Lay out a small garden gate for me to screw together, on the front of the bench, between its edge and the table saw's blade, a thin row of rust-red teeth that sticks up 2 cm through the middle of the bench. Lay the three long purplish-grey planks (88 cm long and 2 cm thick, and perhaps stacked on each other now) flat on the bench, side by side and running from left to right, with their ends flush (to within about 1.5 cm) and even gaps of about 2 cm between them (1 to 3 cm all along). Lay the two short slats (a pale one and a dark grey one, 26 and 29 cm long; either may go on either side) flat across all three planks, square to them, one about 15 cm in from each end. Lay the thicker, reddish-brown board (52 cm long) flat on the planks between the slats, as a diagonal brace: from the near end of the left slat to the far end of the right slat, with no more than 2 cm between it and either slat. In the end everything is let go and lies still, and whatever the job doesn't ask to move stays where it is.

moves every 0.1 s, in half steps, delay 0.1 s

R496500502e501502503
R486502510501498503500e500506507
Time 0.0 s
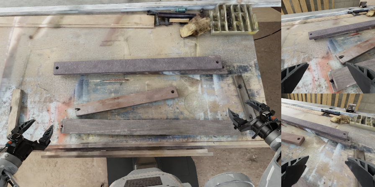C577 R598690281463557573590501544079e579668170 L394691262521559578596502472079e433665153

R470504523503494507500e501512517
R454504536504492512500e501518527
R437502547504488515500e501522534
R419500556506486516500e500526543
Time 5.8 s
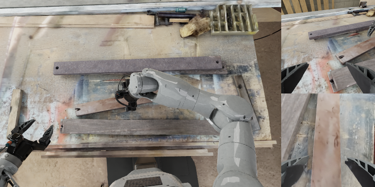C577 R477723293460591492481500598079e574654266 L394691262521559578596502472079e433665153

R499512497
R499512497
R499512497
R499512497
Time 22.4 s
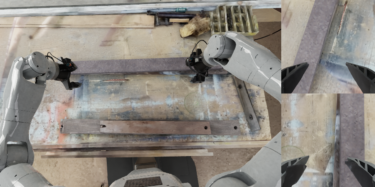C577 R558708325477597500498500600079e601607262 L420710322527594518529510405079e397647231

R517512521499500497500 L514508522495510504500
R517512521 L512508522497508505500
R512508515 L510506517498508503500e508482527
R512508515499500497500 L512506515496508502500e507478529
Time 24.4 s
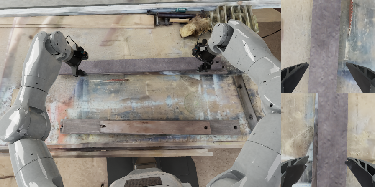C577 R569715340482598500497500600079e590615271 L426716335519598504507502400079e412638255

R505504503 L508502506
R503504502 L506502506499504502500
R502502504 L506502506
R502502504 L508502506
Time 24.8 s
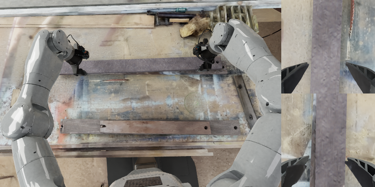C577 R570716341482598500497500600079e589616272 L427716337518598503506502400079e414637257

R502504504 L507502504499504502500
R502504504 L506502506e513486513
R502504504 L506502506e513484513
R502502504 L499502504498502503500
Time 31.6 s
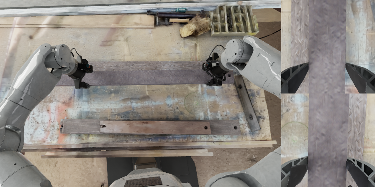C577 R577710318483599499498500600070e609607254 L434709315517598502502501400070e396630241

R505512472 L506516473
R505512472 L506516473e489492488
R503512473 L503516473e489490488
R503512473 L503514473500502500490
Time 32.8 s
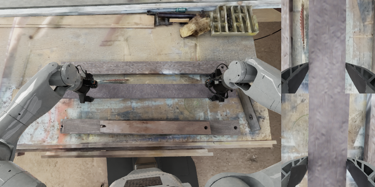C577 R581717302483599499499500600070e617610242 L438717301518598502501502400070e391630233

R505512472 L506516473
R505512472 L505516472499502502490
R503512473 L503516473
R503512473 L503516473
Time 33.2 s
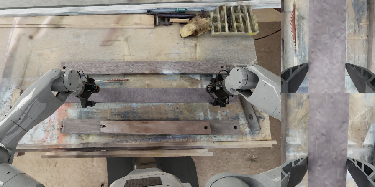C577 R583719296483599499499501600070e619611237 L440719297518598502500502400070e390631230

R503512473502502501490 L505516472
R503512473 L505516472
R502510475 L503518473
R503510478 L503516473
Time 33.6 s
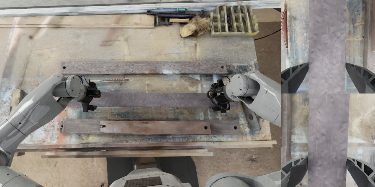C577 R584722291483599500500500600070e621613233 L441721292518598502499502400070e389631228

R502510479 L502516475
R501508481 L501514477
R499508483 L502514479
R500506486 L501512481
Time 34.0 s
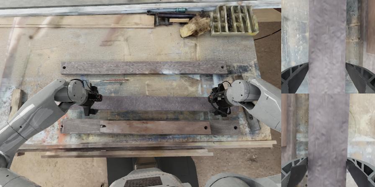C577 R585724287483599500500500600070e622614229 L442723288518598502499502400070e388631226

R499506487 L499512483
R498506489 L498512484
R498506489 L498510484
R498506489 L498510484
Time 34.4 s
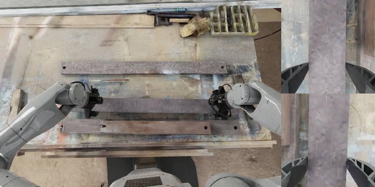C577 R586725285483599500500500600070e623615227 L443724286518598502499502400070e388632225

R498506489 L499510487
R498504492 L499510487
R498504492 L499508487
R497504491 L497508486
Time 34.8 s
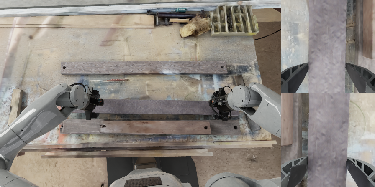C577 R587725283483599500501500600070e623615225 L444725285518598502499502400070e388632225

R496504492 L498508489497500501490
R495506497 L496510492
R496508499 L497512493e502512494
R497508498 L497514493e502514494
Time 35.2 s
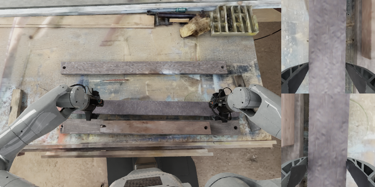C577 R586726282483599500501500600070e623616225 L443726284518598502499502400070e388632224

R498508499 L499512494
R497510501 L499512494
R497510501 L497512493
R497508501 L497512493
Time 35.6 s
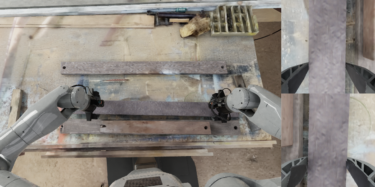C577 R586728282483599500501500600070e623615226 L443728284518598502499502400070e388634224

R498506499 L499510494
R497504501 L499508494
L499506494
L499506494
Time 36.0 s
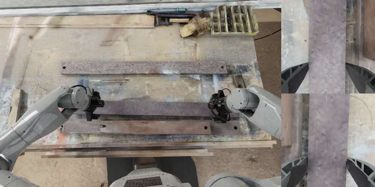C577 R586728282483599500501500600070e623615227 L443728284518598502499502400070e388634224

L499506494
L499504494
L498504496
L498504496
L498504496
R497502501500500500514 L498504496500500500514
R497502501500500500510 L498504496500500500510
R498500499500502500509 L499504494499500502508
L499500497
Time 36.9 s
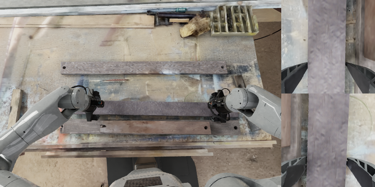C577 R586729282483599500500500600079e623615227 L443729284517598501500502400078e388634224

hold
hold
hold
R498480503 L502478504
R497458505 L501458506
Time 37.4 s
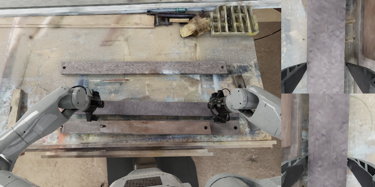C577 R586728281483599499501501600079e623615227 L443728283517599500499501400078e388633225

R478438543 L494440537
R459430571 L488432564
R450426589 L486426585
R453428589 L485428586
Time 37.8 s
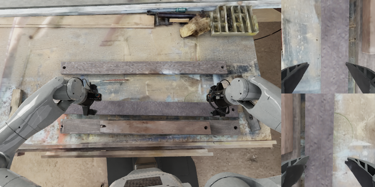C577 R579715291482598499502501600079e621612232 L441715293517599500498500400078e389631229

R453430589 L486430585504498498500
R453430589 L486430585
R465456566 L488456562
R478480543 L492480540
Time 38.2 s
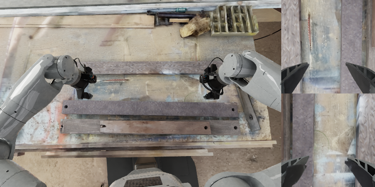C577 R570703307483598500501500600079e615606244 L439703308518598502499502400078e392628236

R488496525500498500500 L495496526
R488498525 L496496524
R486504524 L494502523
R487512523 L494510523
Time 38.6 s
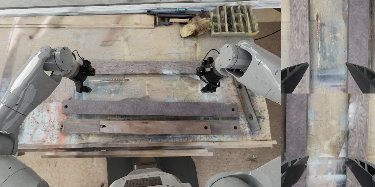C577 R567702312483598500500500600079e611605250 L438703313518598502499502400078e395628240

R487516523 L494514523
R487516523 L494516523
R486514522 L496516521e510492517
R487514523 L496516521e510490517
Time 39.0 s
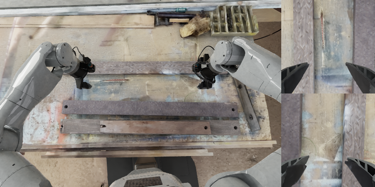C577 R564705317483598500500500600079e608605255 L438706317518598502499502400078e397629243

R488514521 L494512520
R488516521 L494514520
R487516520 L496516521
R487516520 L496518521502498501500
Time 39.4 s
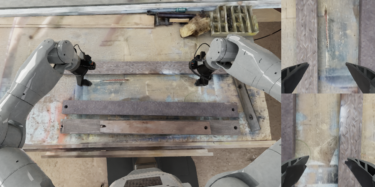C577 R562708321483598500500500600079e604607260 L437708321518598502499502400078e400628247

R487518523e482518519 L497518519
R487518523 L497518519
R487518520 L496518521
R487518520 L494518520
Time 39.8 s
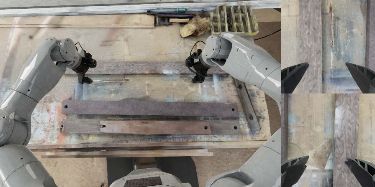C577 R559711325483598500500500600079e600609264 L437711325518598503499503400078e403630250

R487516520 L494518520
R488518521 L494518520e518496519
R488516521 L494518520e519496518
R489516519 L492514519
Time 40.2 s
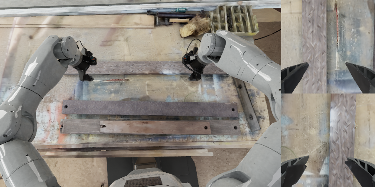C577 R557714329483598500500500600079e596612267 L436715329517598503499503400078e406630253

R489514517 L496512517
R490512515 L497512515
R491512513 L496514514
R491510513 L497512512
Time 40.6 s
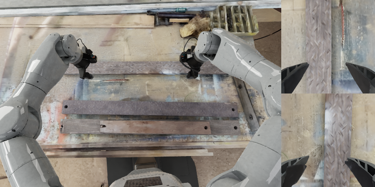C577 R555717332483598500500500600079e592614270 L435717333517598503499503400078e410631256

R493510510 L498510511
R493508510 L499510509
R494508508 L497508508
R493506507 L497508508
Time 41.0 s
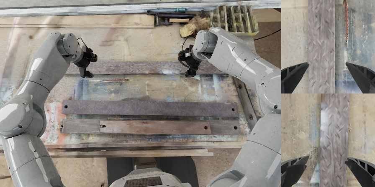C577 R553718335483599500500500600079e589615271 L435718334517598503499503400078e413632257

R494506506 L497508508
R495506504 L498508506
R497506505 L499506504
R497504505 L499506504
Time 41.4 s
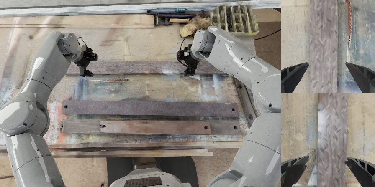C577 R553720336483599500500500600079e588616272 L435719336517598503499503400078e415632258

R497504505 L499506504
R495504504 L498506506
R495506504 L498506506
R495506504 L498506506
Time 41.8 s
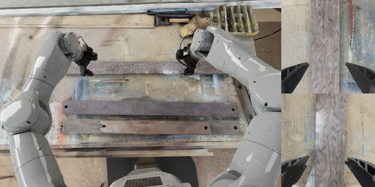C577 R552720337483599500500500600079e586617273 L434720337517598503499503400078e416633259

R497506505 L499506504
R497504505 L499506504
R497504505 L498506503
R496504502 L498506503
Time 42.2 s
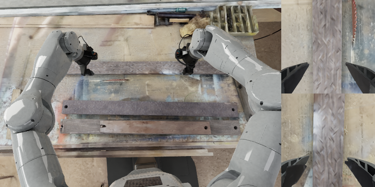C577 R551721338483599500500500600079e585618274 L434721338517598503499503400078e418633260

L499504502
hold
hold
hold
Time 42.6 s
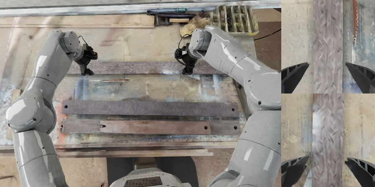C577 R551722338483599500500500600079e584618274 L434721338517598503499503400078e419634261

R500504500 L500504500
R500506500 L500506500
R500508500 L501508498500498500500
R500508500 L501508498
R500508500 L501508498
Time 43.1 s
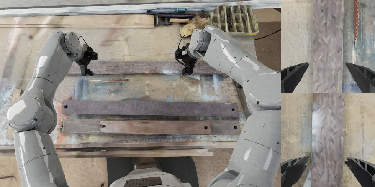C577 R551723338483598500500500600079e584619274 L434723338517598503500503400078e419634261

R499508502 L498508499
R499506502500498500500 L500506500
R499506502 L500506500
R502508501 L500506500
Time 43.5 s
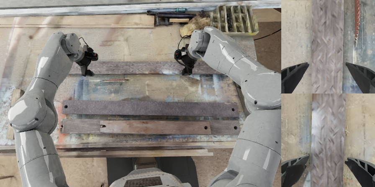C577 R551724338482598500499500600079e583620275 L434724338517598503500503400078e420635261

R503510499 L500508500
R503510499 L500508500
R500508500 L500508500
R500508500 L500510500
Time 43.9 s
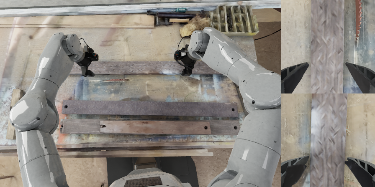C577 R551726338483598499499501600079e582621275 L434725338517598503500503400078e420635261

R502508501 L500510500
R502510501 L500508500
R501510503 L500508500
R500510500 L500508500
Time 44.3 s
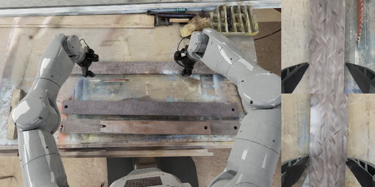C577 R551727338483598499499501600079e582622275 L434727338517598503500503400078e421636261

R500508500 L500508500
R500508500 L500508500
R501504503 L500506500
hold
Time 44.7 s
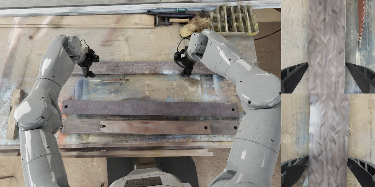C577 R551729338483598499499501600079e581623275 L434729338517598503500503400078e422637261

hold
hold
hold
R500500500500500500472 L500500500500500500472
R500500500500500500472 L500500500500500500472
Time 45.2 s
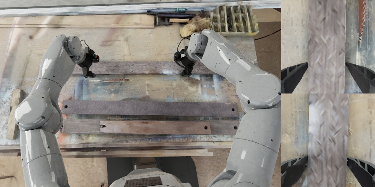C577 R551729338483598499499501600069e581623275 L434729338517598503500503400070e422637261

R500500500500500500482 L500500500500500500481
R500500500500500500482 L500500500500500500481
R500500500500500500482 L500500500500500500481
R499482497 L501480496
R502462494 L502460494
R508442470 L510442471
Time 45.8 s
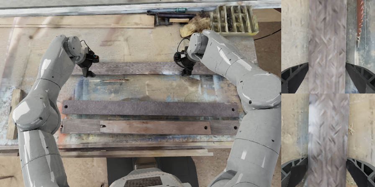C577 R551726337483598499499501600069e585620273 L434726336517599502500502400070e417635259

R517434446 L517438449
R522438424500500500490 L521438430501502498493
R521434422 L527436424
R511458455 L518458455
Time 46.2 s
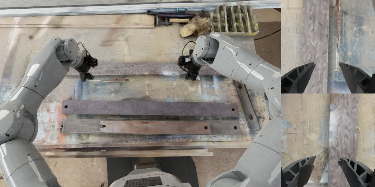C577 R554714323483599498500502600051e595612267 L437714324517599503502503400050e405630251

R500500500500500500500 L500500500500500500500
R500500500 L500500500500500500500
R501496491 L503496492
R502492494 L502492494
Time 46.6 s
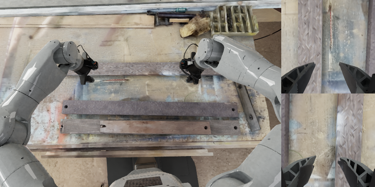C577 R554713321482598498500502600051e599610265 L438713322517598503500503400050e402629249

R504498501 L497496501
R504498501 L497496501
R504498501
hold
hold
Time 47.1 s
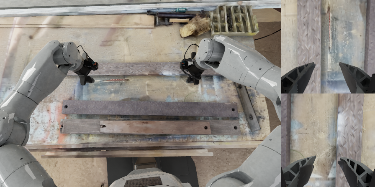C577 R554713321483598498500502600051e600610264 L438713322517598503500503400050e401629248

hold
hold
R498506511502500501529 L496506509500500500528
R494512520502500501529 L495512518498500499528
R492516526502500501518 L494516523498500499517
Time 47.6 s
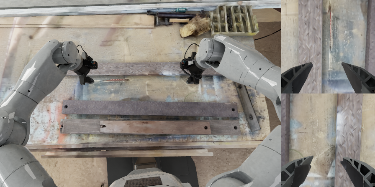C577 R555713323483599499500501600077e599610265 L437713324517598503500503400076e402629249

R491516525 L496516521
R492512519 L494514516
R492512516 L496512514
R493512514 L496512514
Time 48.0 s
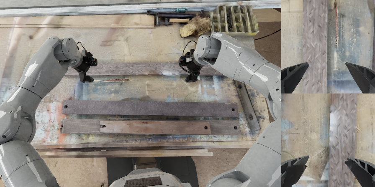C577 R553716328483598500500500600079e595612268 L436715328518598503501503400078e406630252

R493512514 L497512515497500501500
R493512514 L497512512
R494510513 L498512511
R495510511 L496512509
